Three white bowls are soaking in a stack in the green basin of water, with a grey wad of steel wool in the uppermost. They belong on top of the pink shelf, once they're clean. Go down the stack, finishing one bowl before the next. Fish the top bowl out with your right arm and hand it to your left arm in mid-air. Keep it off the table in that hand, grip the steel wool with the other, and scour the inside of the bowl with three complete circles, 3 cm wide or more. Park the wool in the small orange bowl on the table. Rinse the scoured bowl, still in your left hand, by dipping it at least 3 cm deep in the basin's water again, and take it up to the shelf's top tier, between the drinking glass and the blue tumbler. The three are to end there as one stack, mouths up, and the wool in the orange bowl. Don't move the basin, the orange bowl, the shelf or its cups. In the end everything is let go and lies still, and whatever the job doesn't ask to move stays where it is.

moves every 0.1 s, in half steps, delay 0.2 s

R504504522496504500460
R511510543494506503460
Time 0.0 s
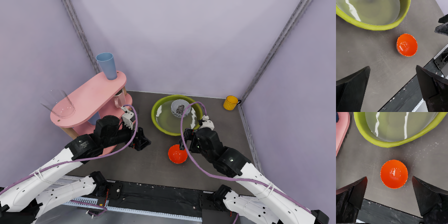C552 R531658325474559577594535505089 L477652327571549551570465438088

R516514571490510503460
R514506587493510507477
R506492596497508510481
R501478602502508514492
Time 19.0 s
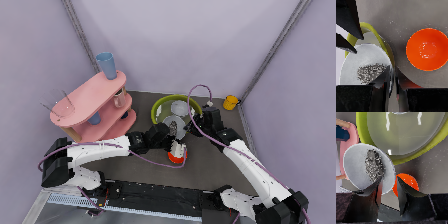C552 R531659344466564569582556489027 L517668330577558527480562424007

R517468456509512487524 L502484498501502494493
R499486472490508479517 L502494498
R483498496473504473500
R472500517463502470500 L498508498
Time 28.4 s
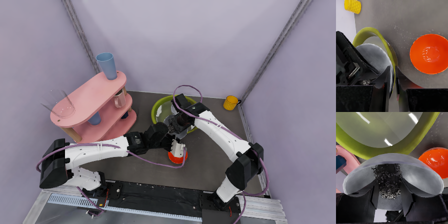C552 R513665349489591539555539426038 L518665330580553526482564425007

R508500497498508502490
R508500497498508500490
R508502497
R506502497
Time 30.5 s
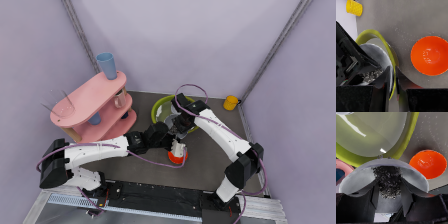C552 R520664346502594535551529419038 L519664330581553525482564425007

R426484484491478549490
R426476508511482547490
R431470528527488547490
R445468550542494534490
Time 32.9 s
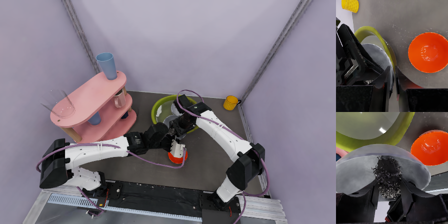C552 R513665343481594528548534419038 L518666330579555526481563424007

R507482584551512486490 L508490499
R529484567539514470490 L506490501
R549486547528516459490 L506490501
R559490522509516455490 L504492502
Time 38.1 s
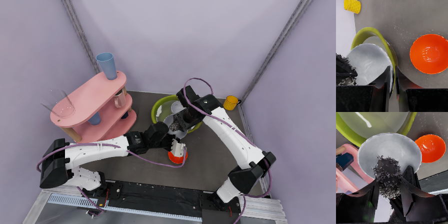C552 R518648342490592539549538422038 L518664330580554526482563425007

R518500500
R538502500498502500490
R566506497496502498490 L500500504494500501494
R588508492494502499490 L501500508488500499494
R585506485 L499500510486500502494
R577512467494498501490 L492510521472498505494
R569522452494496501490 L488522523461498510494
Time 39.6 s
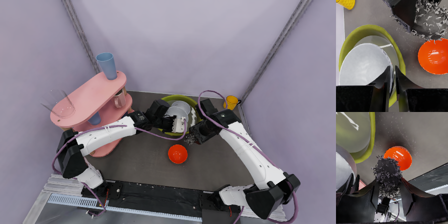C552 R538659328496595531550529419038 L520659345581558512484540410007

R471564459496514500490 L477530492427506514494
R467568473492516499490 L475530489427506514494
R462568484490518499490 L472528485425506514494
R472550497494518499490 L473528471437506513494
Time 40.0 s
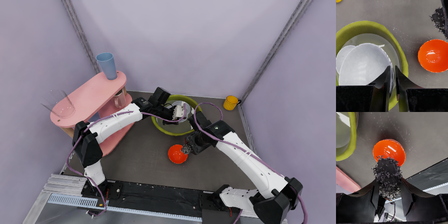C552 R533668319497596528551526418038 L521659352580560498483519403007

R473550511490518497490 L472526463439506513494
R474544517489516495490 L471522457439506513494
R474542521489514495490 L476516462441506512494
R476528519494512497490 L478516466447504512494
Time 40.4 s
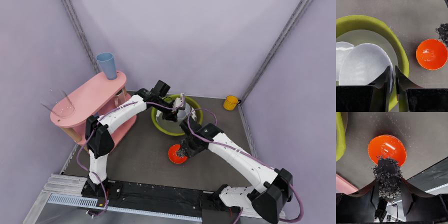C552 R528675318499597523547521414038 L520660357578561487483502402007

R478510522498510500490 L474520461449504512494
R482502522498510502490 L473520455451504511494
R484502522498510500490 L475516454453504509494
R488508517496508498490 L475514458455504509494
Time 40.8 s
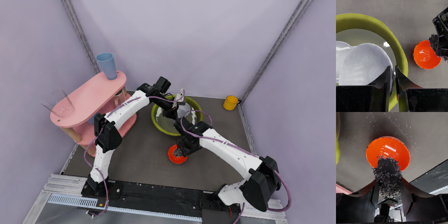C552 R524680321503598518544515412038 L520659360578560481482491402007

R490508515496508498490 L478514460455504509494
R491506511496506498490 L477514458457504509494
R497504506496506500490 L477514458455504509494
R500502502496506500490 L475514458453504509494
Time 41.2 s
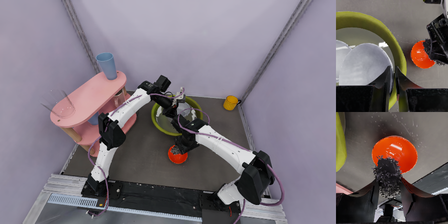C552 R522680324504598517543514411038 L520659361577559477482485403007

R502502498496506500490 L477510458457504509494
R502502496 L477514454459504509494
R502502496 L474514447461504510494
R504502496 L478510446463504508494
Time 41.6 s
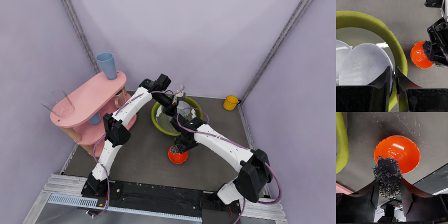C552 R521681325504598517542514410038 L520660363577558474482481403007

R502502496 L480508450464504506494
L483508454466504506494
R500502496 L483508458468502505494
L484508464472502505494
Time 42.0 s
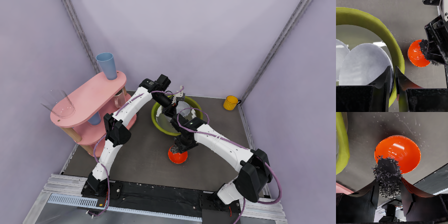C552 R521681325504598517541514410038 L519660361576558471482477404007

L487504471480500504494
L489504477485500506494
L492506483489500505494
L493498491494498505494
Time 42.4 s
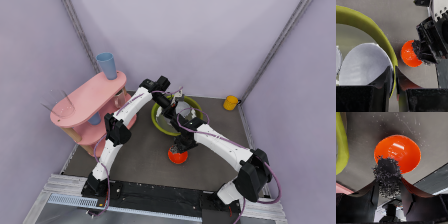C552 R521681325503599517540514409038 L518661357575556465480468407007

L498496496
hold
hold
hold
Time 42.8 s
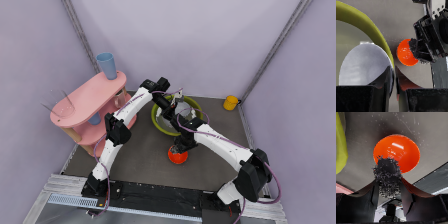C552 R521681324503599516540513409038 L517661356574556463481464409007

hold
R500518498
R502536496
R502556496
R503574494
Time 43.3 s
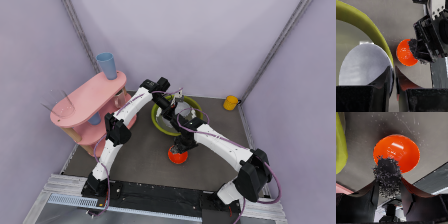C552 R521681324504599516540513409038 L517661356574556463482463409007

R500574498
R494570505
R493550507
R493544509
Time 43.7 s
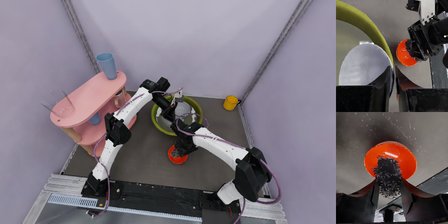C552 R522690322505599514540510409038 L517661356574556463482463409007

R495540507
R498544502
R500540500
R500534500
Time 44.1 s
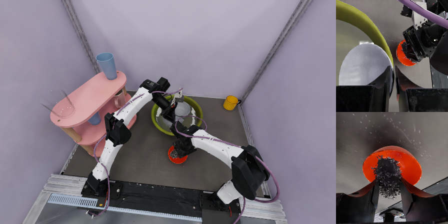C552 R521695323504599515540512409038 L517661356574556463482463409007

R500530502
R502532500
R504536498
R504536496
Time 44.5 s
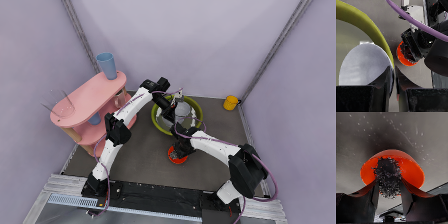C552 R521698324504599515540513409038 L517661356574556463482463409007

R504528496
R502522498
R502516498
R504516496
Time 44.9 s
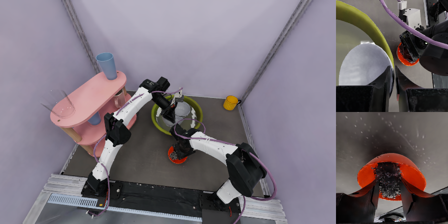C552 R521701324504599515540513409038 L516661356574556464482464408007

R504516496
R506516495
R504514496
R504508496
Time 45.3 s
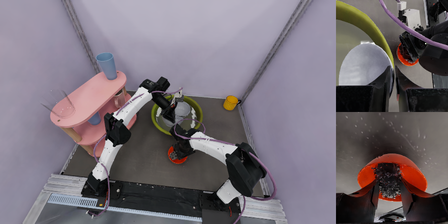C552 R521702324504599516540513409038 L516661356574556464482464408007

R502504498
hold
hold
hold
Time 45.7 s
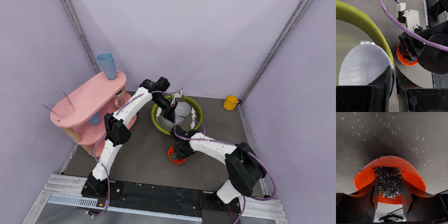C552 R521703323504599516540513409038 L516661356574556464482464408007

R502500500500498498515
R502500500500498498515
R502500500500500498514
hold
hold
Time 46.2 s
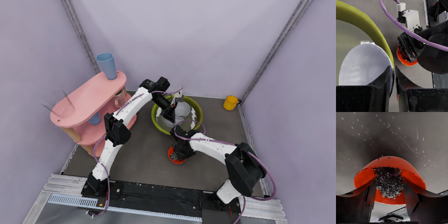C552 R521703323504599516540513409050 L516661356574556464482464408007

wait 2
R500482502 L496514504
R500466502 L495528511
R500448502 L494540515
R499432506 L496540521
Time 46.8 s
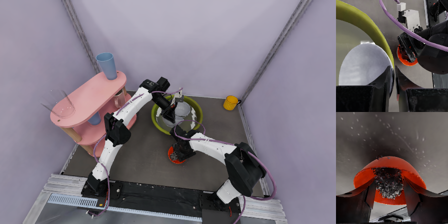C552 R521703323504599515540512409051 L516662356574556463482463409007

R499410506 L499534524508502495494
R502396502 L503528524509502493494
R504406500 L504518520509502493494
R508414495 L506526517507502493494
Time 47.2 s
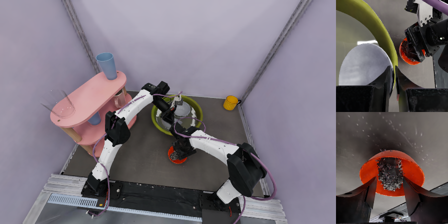C552 R521697324505599514540511409051 L516670357573557462484461409007

R509428491 L504526518506502495494
R509442491 L504520518506502495494
R506454495 L504520518506502495494
R506466495 L504528518
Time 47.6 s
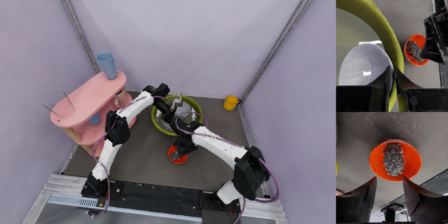C552 R521687324504599515540512409051 L516674359574557463483462409007

R504470498 L504536518
R500470500506500503500 L502536514
R498470502507500505500 L502536514
R498472504507500505500 L501540512
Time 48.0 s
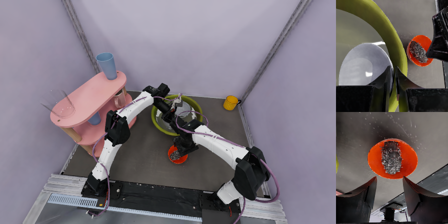C552 R522685323506599513541510409051 L517675360575556464482465408007

R498482502 L501544512
R500494502 L501550512
L501548512
R500504500 L501544512
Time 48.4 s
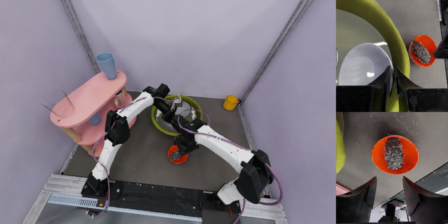C552 R521681324503599516540514409051 L517676361575556465482466408007

R500504500 L499542510
R500504500 L499542510
R500504500 L499542508494502503494
R500504500 L499542508494502503494
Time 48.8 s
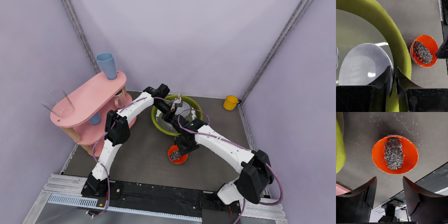C552 R521681324503599516540514409051 L518676361575556465482467407007

R500504500 L499538506
R500504500 L500520504
R500504500
L504486500
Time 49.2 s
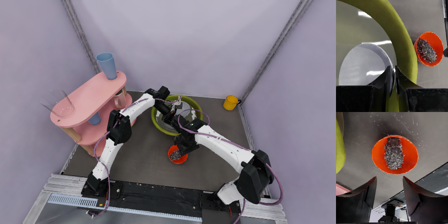C552 R521681324503599516540514409051 L517683362574557463482464408007

R500504500 L504484498
L504484498
L504484498
L504484498
L504486498
L502488496
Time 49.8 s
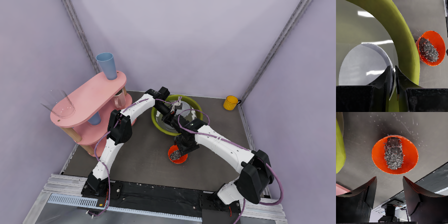C552 R521681324503599516540514409051 L517683363574557463482464408007

L502490496
L502492496
L500492496
L500492496
L500476496
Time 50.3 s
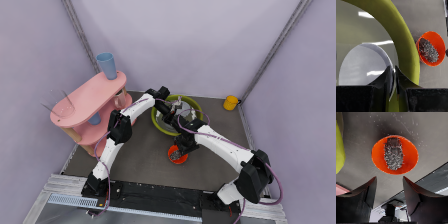C552 R521682324503599516540513409051 L517683363574557464482465408007

L501460492
L496438486
L494430481
L487426473
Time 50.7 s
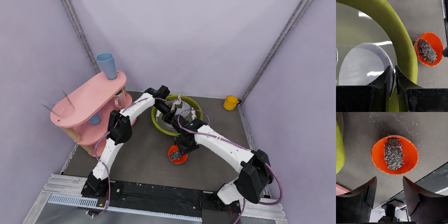C552 R521682324503599516540513409051 L518680363575556464481465408007

L482420468
L482406464500492502494
L480398460502488504494
L482402460504486504494
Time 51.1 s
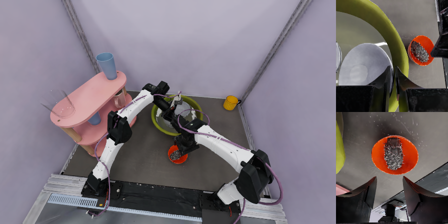C552 R521682324503599516540513409051 L517671362575556464482466408007

L472414465509480507494
L461438472509474513494
L454458485512470517494
L450458501520462516494
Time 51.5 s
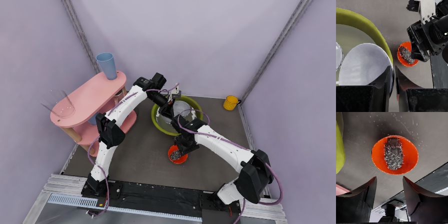C552 R521682324503599516540513409051 L514652355579554470485469406007

L449456510526458513494
L458472517524462514494
L456466523528458513494
L455466529530452513494
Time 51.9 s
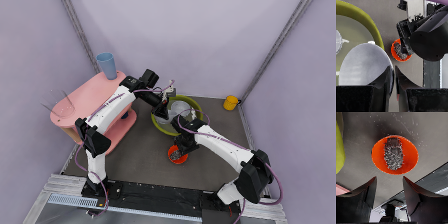C552 R521682324503599516540513409051 L506642349579558483498474404007

L465490534524458514494
L461482530526456513494
L463472532530452513494
L457470533534446514494
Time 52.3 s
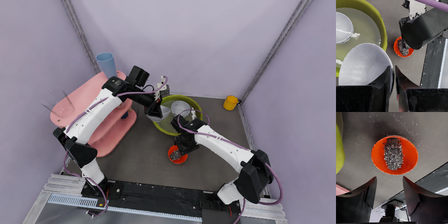C552 R521682324503599516540513409051 L498633347579561500513483402007

L451462533536442514494
L450456538540440512494
L450456544540436512494
R506492519502500500477 L451462550538434512494
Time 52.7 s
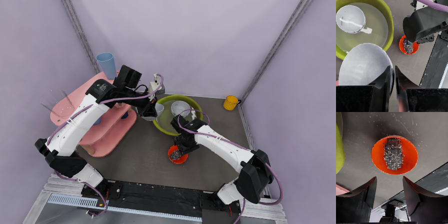C552 R521682323503599516540513409051 L492626343575563520530494405007

R513484541502500500477 L454464553538432512494
R517474567504498500483 L456470557536434512494
R520462588508498503500 L458470557535438510494
R522456592510494503500 L460470555533440508494
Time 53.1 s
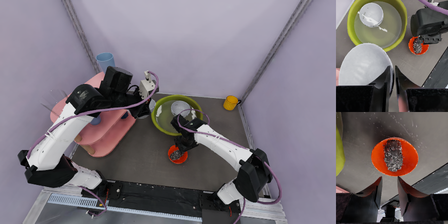C552 R522682326504599515540512409029 L485618341567561542548508413007

R524460588510492503500 L460468555533442508494
R524464588508490503500 L459466551533442508494
R524468588509490505500 L457462549533444508494
R515472561506492503500 L463468548529452505494
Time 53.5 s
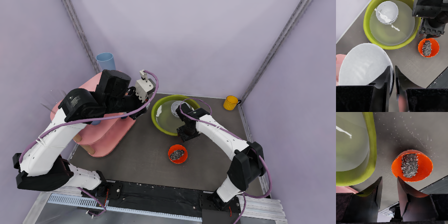C552 R526679340504598519539516409028 L481615341557559558561517423007

R513474561509492505500 L461460545531450505494
R511476567511490507500 L458454543533448504494
R516474589513490509500 L456450537535446504494
R514478573511494507500 L462456540530452503494
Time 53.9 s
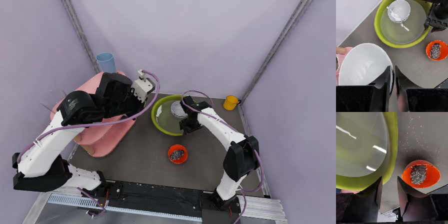C552 R530677350504598521540518410028 L478613342547556568569524432007

R510480577515492508500 L458458541531450505494
R507480580519490510500 L454456537533448506494
R511480599521490512500 L453452533535444506494
R509480585521494510500 L460460535531450507494
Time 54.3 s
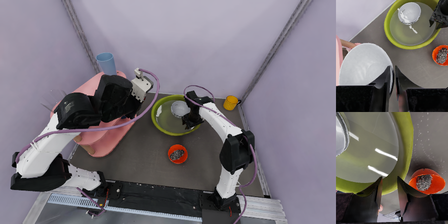C552 R534678359503597523541519411028 L475609342539551576576529442007

R507484584521492510500 L458462535531450507494
R502484576521490510500 L460466537529450507494
R503480582523490512500 L463468532529450509494
R507482582523492510500 L465468530527452509494
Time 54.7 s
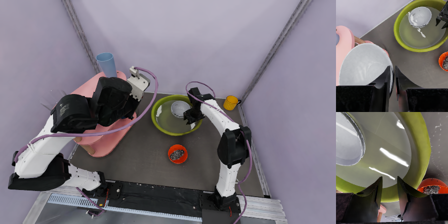C552 R537680369501596527542524412028 L472605341530545584581534453007

R506480570521494510500 L469472532525456509494
R499476563521494510500 L473480533523458512494
R496474557519494510500 L477486531521460512494
R496474553519494508500 L481486528521462512494
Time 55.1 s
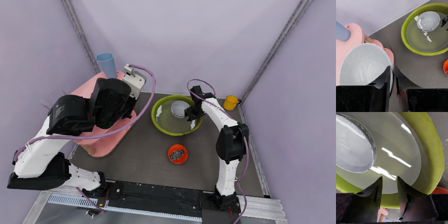C552 R539682377499595531543528414028 L469601341523540589586535462007

R497474551519494508500 L483486528519464512494
R497476547517494506500 L483486528519464512494
R499474546517496508500 L483484528519464512494
R499474548517496508500 L483486526520466514494
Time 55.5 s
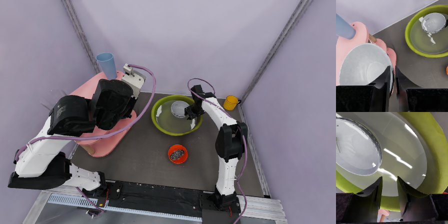C552 R540682380497594533544531416028 L468600341518538591587536467007

R499472542517496506500 L485488526520468514494
R496470537517496506500 L485490526518470514494
R494468533517496506500 L487492526517472512494
R493468529515496506500 L489492525515472512494
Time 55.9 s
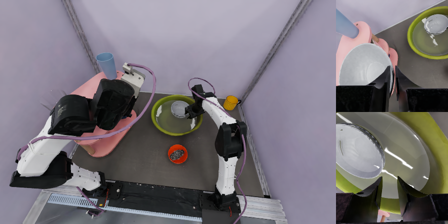C552 R540683383497594534544532416028 L467599342515536592588537471007

R493470527515496506500 L489492525515472512494
R495470527513498507500 L488492523515474512494
R495472525513498505500 L484490518515476508494
R498476518510498503500 L475480513515480504494
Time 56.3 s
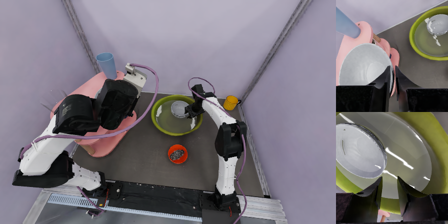C552 R540683384496593536544534417028 L468600343512536593588540474007

R499486510506498501500 L471478509514482502494
R500496502 L473484507512484503494
L478488504508488503494
L482494502504492504494
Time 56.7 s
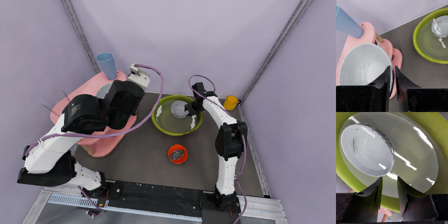C552 R539680387494591540544539419028 L468599344506533594588542479007

L488498499
L492500499
L494500499
L496502498
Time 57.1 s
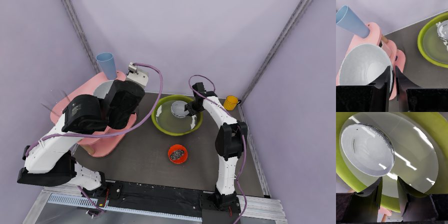C552 R539680387493591541544539419028 L466598345502529596589543485007

L496502498
L496502498
L498502498
hold
L502504498
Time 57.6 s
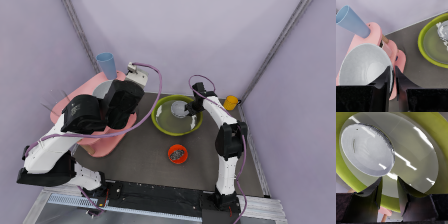C552 R539680387493591541544539419028 L466598345502529596589543485007

L502504500
hold
hold
L504502500
